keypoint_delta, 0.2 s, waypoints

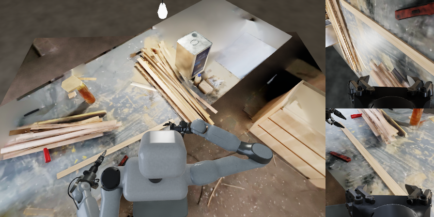R -7 1133 415, -74 66 12, 12 -5 99, 89. L -433 1169 258, 17 50 85, -56 76 -34, 89. Camera 1325, 0 88 47, 100 1 0

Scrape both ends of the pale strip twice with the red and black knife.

R431513514521503465482506466 L505518481499493509540518475
